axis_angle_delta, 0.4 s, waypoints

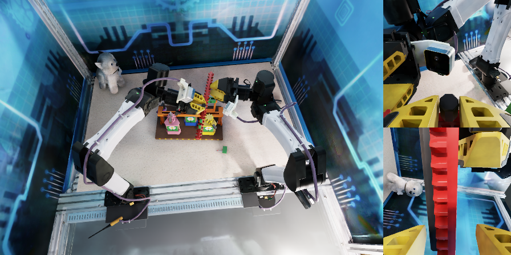R 302 -102 351, 24 97 0, -18 4 98, 41. L 224 -53 362, -25 -94 -24, -94 29 -17, 15. Camera -185 9 982, 46 -2 -89, -9 -100 -2

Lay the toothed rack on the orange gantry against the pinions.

right position: -0.1 -2.1 -0.2; rotation: -0.35 0.56 -0.75 1.3; gripper: 4.2
left position: -0.2 0.1 0.4; rotation: -0.72 -0.68 -0.17 0.5; gripper: 0.0
